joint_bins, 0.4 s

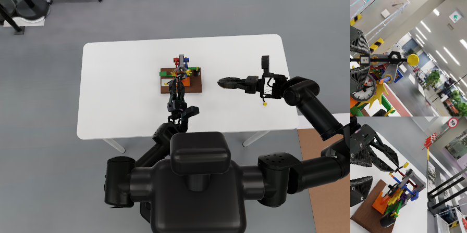R joints -38 -72 45 -105 -91 34 33, 456 -152 242, 28 89 -35, 67 -44 -59, 17. L joints -3 17 -47 -112 -23 36 37, 505 48 171, 100 0 1, 1 -76 -65, 20. Camera -24 57 1250, 30 0 -95, -2 -100 -1

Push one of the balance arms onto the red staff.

128 128 128 128 128 128 128 47 123 130 125 130 134 129 131 0
